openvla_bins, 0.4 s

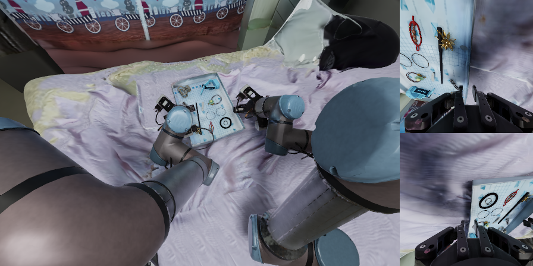R 175 -119 824, -36 -13 92, -92 21 -33, 28. L -94 -99 814, -12 -21 97, -93 36 -4, 28. Camera 785, 0 -41 -91

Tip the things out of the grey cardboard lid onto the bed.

127 130 133 127 128 128 0 129 130 133 129 128 128 0
